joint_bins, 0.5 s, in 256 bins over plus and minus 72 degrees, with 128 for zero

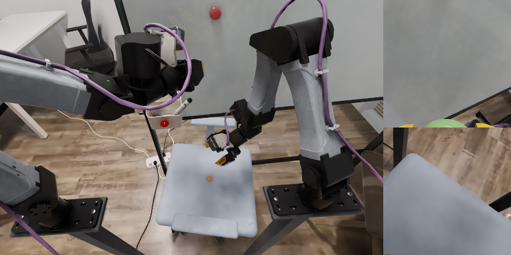R joints 19 132 39 15 -49 -98, 227 -101 819, -11 76 -65, 87 39 31, 61. L joints -61 84 45 26 -23 -23, 270 -45 1156, 77 -60 -21, -53 -79 31, 26. Camera -166 -35 1418, 66 1 -75, -5 -100 -6

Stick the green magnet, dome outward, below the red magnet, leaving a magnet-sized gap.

130 175 172 116 150 127 179 123 167 167 131 89 142 56
